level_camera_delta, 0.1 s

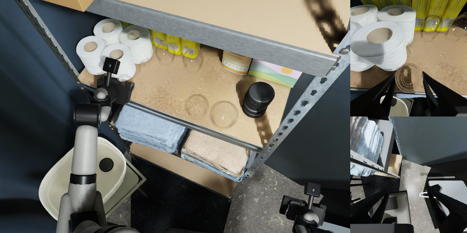R 377 961 138, 15 83 54, 96 0 -27, 89. L -224 695 500, 28 58 76, 94 1 -35, 59. Base. Camera 743, -6 88 46, 100 7 0

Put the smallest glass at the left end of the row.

R500500500500500500499 L500500500500500500499 B500500500
